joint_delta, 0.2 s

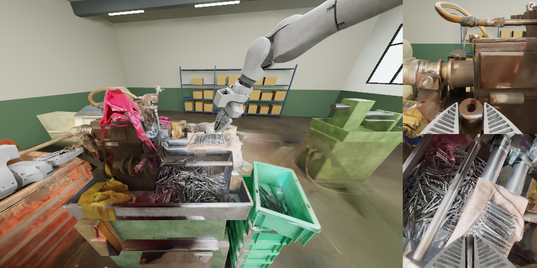R joints 106 -24 -153 -99 65 4 47, 579 -52 124, 29 33 -90, 80 43 42, 8. L joints 103 32 -69 -125 -61 25 -22, 460 577 77, 99 0 -15, 0 -100 -1, 29. Base. Camera 57 24 359, 89 1 -45, 1 -100 0

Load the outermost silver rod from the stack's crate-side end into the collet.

R529480497451558444455492 L502499499500498502499471 B500500500
